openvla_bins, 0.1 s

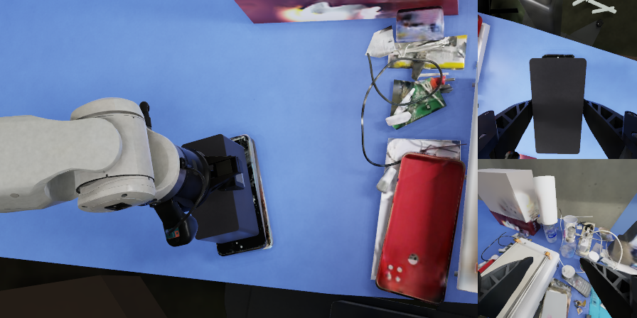R 441 -54 554, -3 -63 78, 90 -35 -25, 82. L -34 39 835, 35 19 92, -92 25 30, 64. Camera 856, -35 -19 -92

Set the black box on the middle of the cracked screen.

128 128 128 128 128 128 255 128 128 129 128 128 128 255
